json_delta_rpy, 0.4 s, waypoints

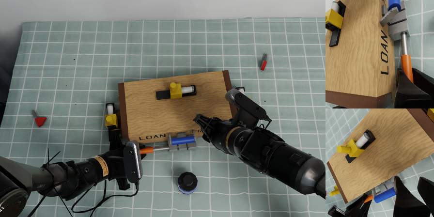R 252 -93 105, 45 23 -86, -39 -82 -43, 27. L 225 81 22, 46 -60 -66, -86 -11 -50, 14. Camera 3 0 849, 38 3 -93, 0 -100 -3

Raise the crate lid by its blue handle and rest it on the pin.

{"right": {"position": {"x": -23.7, "y": 23.2, "z": 11.0}, "rotation": {"roll": 17.8, "pitch": 25.2, "yaw": -21.8}, "grip": 0.28}, "left": {"position": {"x": -13.4, "y": 56.4, "z": 31.4}, "rotation": {"roll": 2.1, "pitch": -3.7, "yaw": -2.0}, "grip": 0.00}}
